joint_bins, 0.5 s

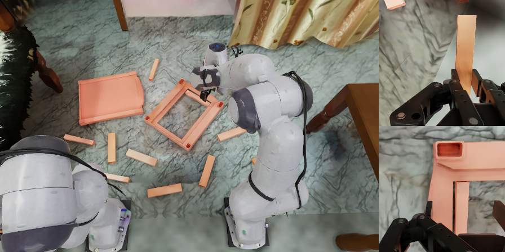R joints 11 24 1 -117 0 141 -40, 580 -173 82, 0 0 -100, -78 62 0, 81. L joints 82 -25 17 -166 11 138 -25, -38 623 146, 2 -4 -100, -92 -39 0, 22. Camera -129 -30 1114, 46 -3 -89, -3 -100 2

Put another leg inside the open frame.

121 117 128 111 129 133 120 232 127 67 116 119 124 81 132 0
